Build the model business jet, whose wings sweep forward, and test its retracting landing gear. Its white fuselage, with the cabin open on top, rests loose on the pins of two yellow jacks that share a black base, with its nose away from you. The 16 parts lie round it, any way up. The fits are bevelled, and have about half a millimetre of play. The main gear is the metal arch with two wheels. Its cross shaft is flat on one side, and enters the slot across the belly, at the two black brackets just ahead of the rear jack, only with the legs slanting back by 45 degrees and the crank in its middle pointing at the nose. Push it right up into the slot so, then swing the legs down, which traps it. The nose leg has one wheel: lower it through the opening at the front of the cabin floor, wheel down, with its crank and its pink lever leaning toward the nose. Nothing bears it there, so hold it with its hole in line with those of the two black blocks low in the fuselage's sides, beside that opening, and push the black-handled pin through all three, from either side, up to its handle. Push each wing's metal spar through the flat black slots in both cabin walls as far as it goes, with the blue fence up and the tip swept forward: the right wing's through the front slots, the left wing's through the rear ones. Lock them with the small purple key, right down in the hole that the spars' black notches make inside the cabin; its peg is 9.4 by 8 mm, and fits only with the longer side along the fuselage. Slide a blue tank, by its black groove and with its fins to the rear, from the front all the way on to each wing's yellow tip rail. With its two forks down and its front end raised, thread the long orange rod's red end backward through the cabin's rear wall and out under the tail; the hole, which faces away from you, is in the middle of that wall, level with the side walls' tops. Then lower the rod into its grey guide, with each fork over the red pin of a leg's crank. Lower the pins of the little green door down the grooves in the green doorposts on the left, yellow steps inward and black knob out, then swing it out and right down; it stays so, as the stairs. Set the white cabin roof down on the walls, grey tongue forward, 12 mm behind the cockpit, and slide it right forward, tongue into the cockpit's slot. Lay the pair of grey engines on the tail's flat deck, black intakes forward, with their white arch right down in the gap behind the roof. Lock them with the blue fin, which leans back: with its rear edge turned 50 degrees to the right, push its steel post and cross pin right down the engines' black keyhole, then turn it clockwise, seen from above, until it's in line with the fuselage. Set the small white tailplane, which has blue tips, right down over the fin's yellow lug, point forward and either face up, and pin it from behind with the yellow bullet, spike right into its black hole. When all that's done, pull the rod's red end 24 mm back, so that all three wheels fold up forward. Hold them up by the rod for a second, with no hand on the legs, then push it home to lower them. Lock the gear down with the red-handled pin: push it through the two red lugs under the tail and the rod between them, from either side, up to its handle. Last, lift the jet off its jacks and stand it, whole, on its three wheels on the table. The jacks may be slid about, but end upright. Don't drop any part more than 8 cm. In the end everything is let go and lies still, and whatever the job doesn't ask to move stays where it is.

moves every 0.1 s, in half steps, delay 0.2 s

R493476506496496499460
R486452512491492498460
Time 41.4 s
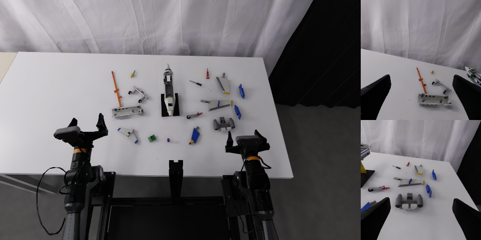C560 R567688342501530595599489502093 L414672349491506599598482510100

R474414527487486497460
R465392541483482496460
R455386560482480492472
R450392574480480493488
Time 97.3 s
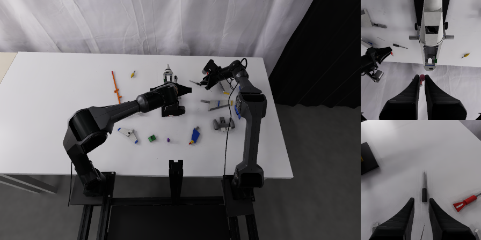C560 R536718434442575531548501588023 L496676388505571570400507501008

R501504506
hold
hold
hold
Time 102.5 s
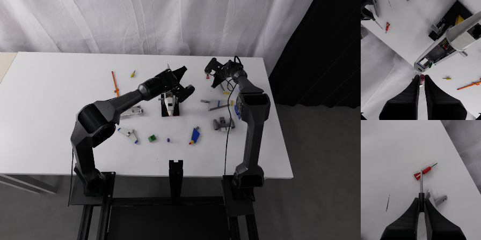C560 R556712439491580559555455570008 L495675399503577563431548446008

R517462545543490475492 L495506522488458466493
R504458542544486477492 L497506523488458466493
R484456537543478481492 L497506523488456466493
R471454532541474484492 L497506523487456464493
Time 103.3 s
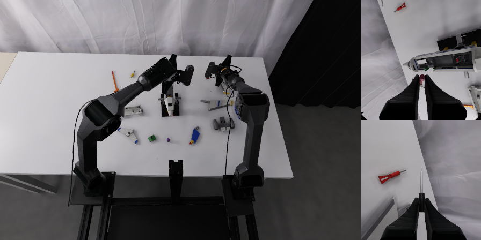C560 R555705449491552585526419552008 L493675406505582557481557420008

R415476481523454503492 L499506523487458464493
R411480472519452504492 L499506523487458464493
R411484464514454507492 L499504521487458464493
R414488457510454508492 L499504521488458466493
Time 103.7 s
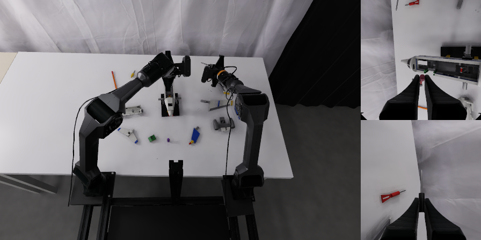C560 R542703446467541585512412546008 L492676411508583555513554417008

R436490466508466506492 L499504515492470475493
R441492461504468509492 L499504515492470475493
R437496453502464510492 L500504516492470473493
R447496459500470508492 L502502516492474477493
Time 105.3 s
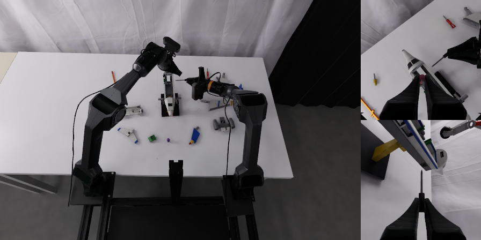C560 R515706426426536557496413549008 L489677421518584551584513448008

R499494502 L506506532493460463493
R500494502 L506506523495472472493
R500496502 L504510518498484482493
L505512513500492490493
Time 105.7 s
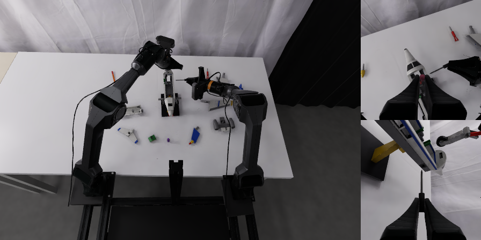C560 R515705426426535557497413550008 L489679424521583551594497467008

L506516509500496492493
L504522507499496494493
L504524507499496494493
L502520508499496494493
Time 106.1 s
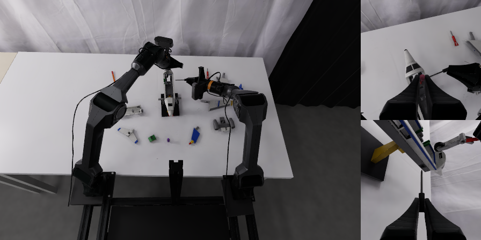C560 R515705425426535557497413550008 L489680425522583552595494469008

L502516508501496494493
L502510508499496494493
L503506505
L503500505
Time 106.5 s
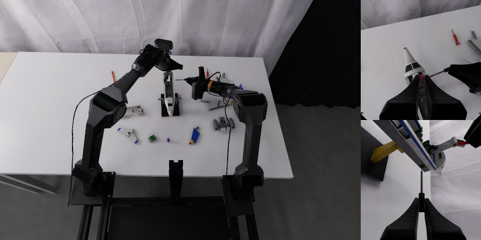C560 R515705426426535557497413549008 L489683426522583552595493470008

L503500505
L503500505
L503500505
L501498504
L501496504
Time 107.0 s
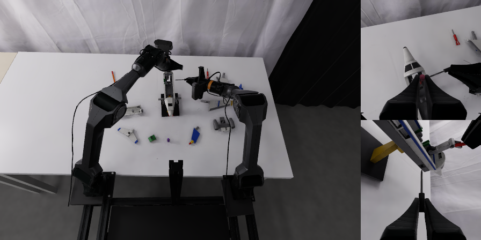C560 R515705426426535557497413549008 L489683426523583551595492471008

L500496502
L502498501
hold
hold
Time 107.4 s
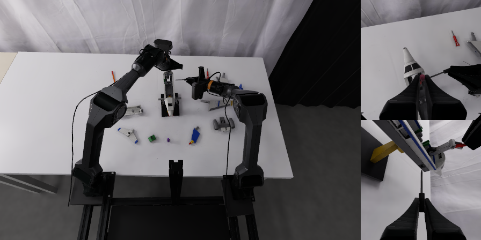C560 R515705426426535557497413549008 L490683426523582552595491471008

L502510500
L502520500
L502528500
L500536498
L500538498498498500493
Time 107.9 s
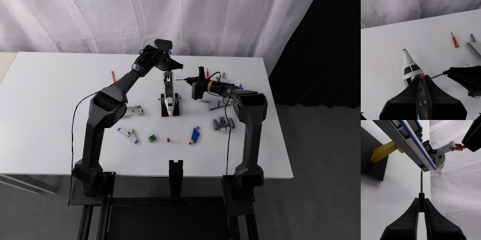C560 R515705426426535557497413549008 L490684427524582553595490471008

L499540496
L501538496
L501534496
L501532496
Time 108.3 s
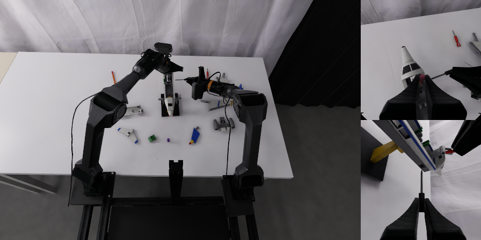C560 R515705426426535557497413549008 L490689427525581553596489473008

L499530496
L499530496
L497530497
L497526497
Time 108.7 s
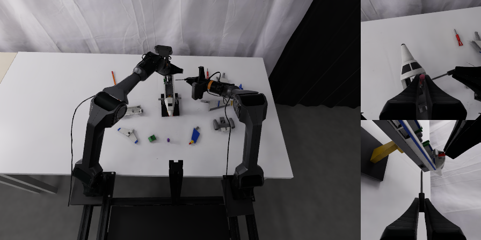C560 R515705426426535557497413549008 L490692427525581553596489473008

L497520497
L497514497
L497510497
L497510495
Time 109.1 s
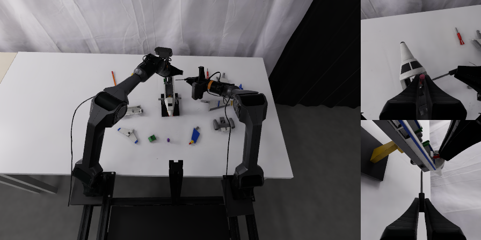C560 R515705426426535557497413549008 L490694427525581553596489473008

L497510495
L497510497
L500504498
hold
hold
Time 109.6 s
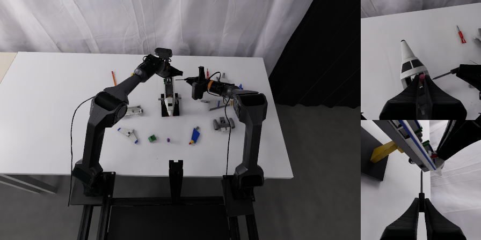C560 R515705426426535557497413549008 L490695427524582552596490473008

hold
L501506498
L501510498
L501512498
L503512497
L503510497
L503508497
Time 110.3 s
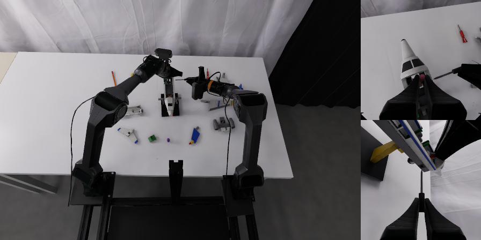C560 R515705426426535557497413549008 L490696427524582553596490473008

L501504498
L501504498
hold
hold
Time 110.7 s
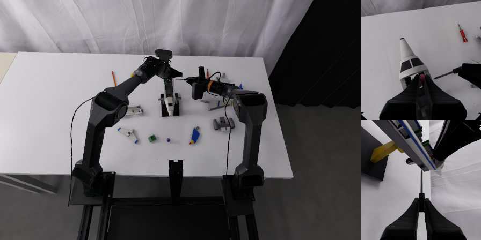C560 R515705426426535557497413549008 L490697427523582552596490473008

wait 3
L502504500
L502506500
L502508500
L502510500
L502508501
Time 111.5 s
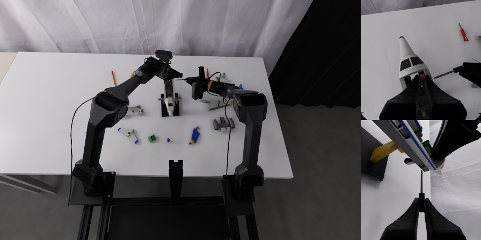C560 R515705426426535557497413549008 L490698426523582552596490473008

hold
hold
hold
hold
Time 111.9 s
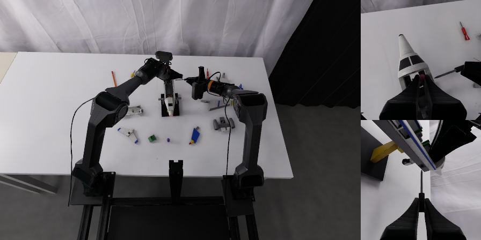C560 R515705426426535557497413549008 L490699426523582552596490473008

hold
L499496502
L497496503
L497496503
L497496503
L497496503
L497496503
L497496503
L499496502
hold
hold
L499496502
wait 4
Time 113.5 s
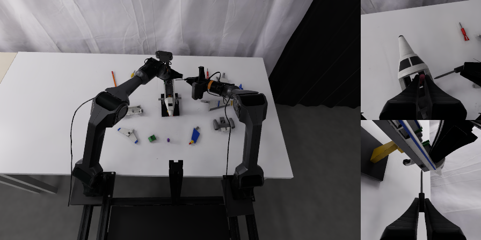C560 R515705426426535557497413549008 L490699427523582552596490472008

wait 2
R494500501
R488500501
R486500501
R488502501
R492504502
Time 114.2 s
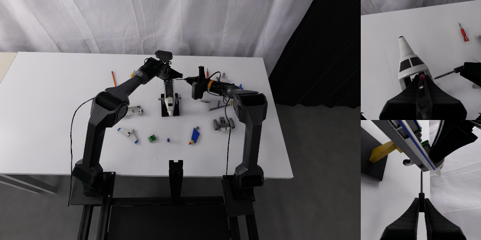C560 R514704426425534557497413549008 L490699427524582552596490472008

R497506503
R499506502
R499506502
R499506502
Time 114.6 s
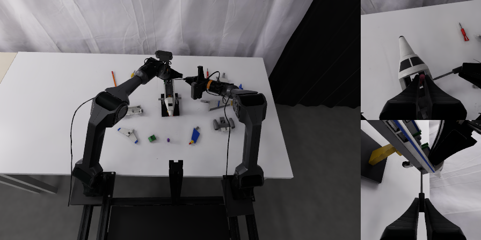C560 R513704426425534557497413548008 L490699427523582552596490473008

R500506502
R500504502
R500504500
R500504500
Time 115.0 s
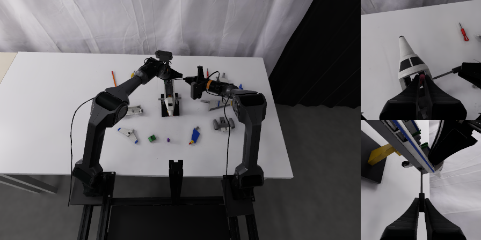C560 R513704426426534557497413549008 L490699427523582552596490473008

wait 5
R500504498
R497506497
R497504497
R497504497
R499504496
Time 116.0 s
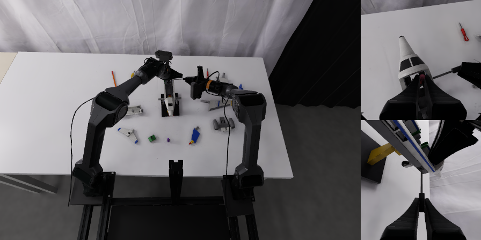C560 R513704426426534558497413549008 L490699427523582552596490473008

R501504496
R501504496
R501504496
R501504498
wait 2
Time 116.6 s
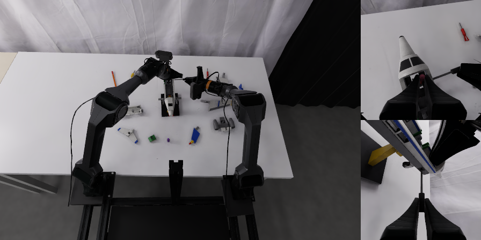C560 R513705426426535557497413549008 L490699427523582552596490473008

hold
R496500499
R492500500
R489500498
R487500499
R492500500
R496500501
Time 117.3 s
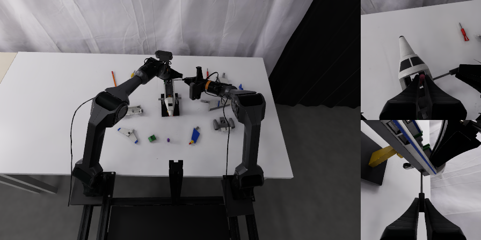C560 R511705426426535557497413549008 L490699427523582552596490473008

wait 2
R494498499
R488498501
R484498500
R481498498
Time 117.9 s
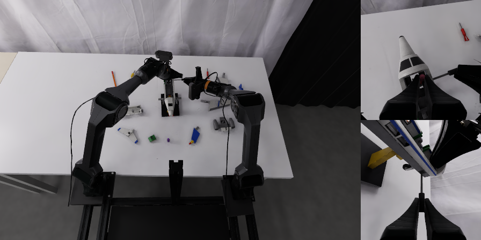C560 R510705426426535558498413549008 L490699427523582552596490473008

R481498498
R482500500
R482498500
R481498498
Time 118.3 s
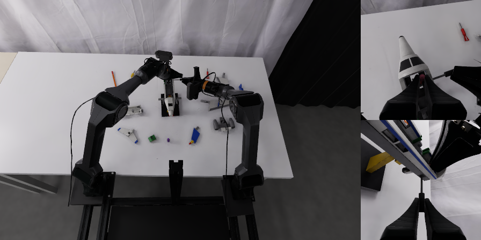C560 R508705425426535558498413549008 L490699427523582552596490473008

R482498500
R482500500
R485498499
R492498500
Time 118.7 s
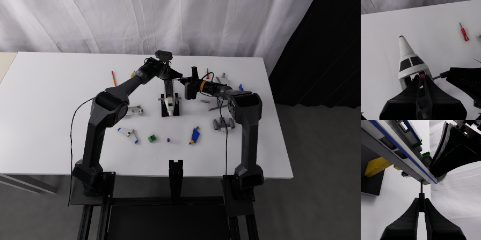C560 R506705425426535558497413549008 L490699427523582552596490473008

R496500501
hold
hold
R496498499
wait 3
L502500500500500498514
L502500500500500498507
hold
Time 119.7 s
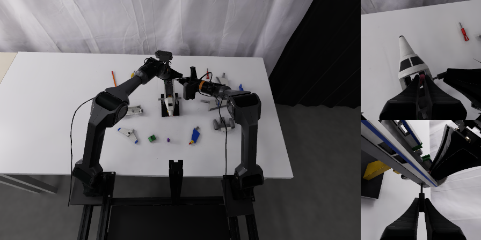C560 R505705425426535558497413549008 L490699427523582552596490473013

hold
hold
hold
hold
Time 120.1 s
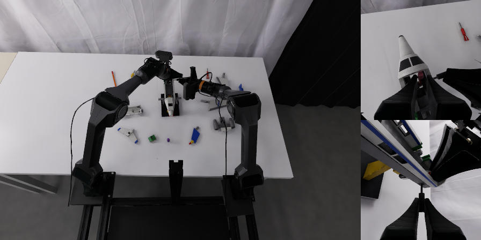C560 R505705425426535558497413549008 L490698426524582552596489473015

L495482489
L493464479
L489448470
L487438464
L491458471
L495480479
L499496486
